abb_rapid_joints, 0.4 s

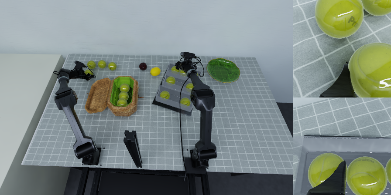R joints 7 135 -114 -25 41 38, 600 -271 96, 60 -20 -77, -31 -95 1, 77. L joints 29 148 -124 -49 55 79, 579 455 23, 59 -37 -72, -48 -87 5, 62. Camera -166 -21 934, 52 2 -86, 3 -100 -1
T_ROB_R: MoveAbsJ [7.1,135.0,-114.0,-25.0,40.9,38.2], vmax, fine, tool0;
T_ROB_R: g_MoveTo 77.2;
T_ROB_L: MoveAbsJ [28.7,148.1,-123.7,-48.8,54.7,79.2], vmax, fine, tool0;
T_ROB_L: g_MoveTo 61.6;

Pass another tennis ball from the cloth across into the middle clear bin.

T_ROB_R: MoveAbsJ [9.3,120.6,-109.1,5.5,51.4,22.7], vmax, fine, tool0;
T_ROB_R: g_MoveTo 92.3;
T_ROB_L: MoveAbsJ [28.8,145.3,-120.9,-48.7,54.9,79.2], vmax, fine, tool0;
T_ROB_L: g_MoveTo 30.4;
